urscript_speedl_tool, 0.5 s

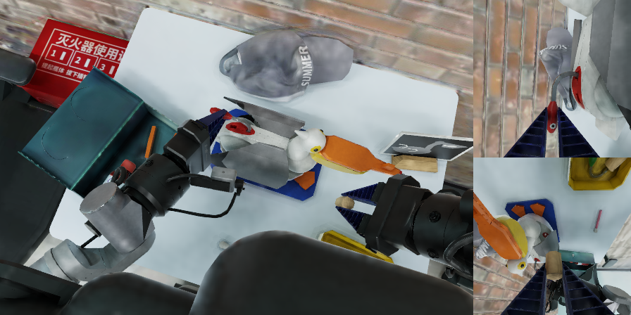R 182 661 97, -43 85 30, -44 9 -89, 22. L -26 723 275, 61 29 74, -3 94 -34, 16. Camera 872, 0 97 26, 100 0 0

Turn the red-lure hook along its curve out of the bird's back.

speedl(in_tool([0.000, 0.000, 0.000, 0.00, 0.00, 0.00]), a=5) # right
rq_move(255) # right
speedl(in_tool([-0.016, 0.026, 0.006, 0.20, 0.24, -0.63]), a=5) # left
rq_move(255) # left
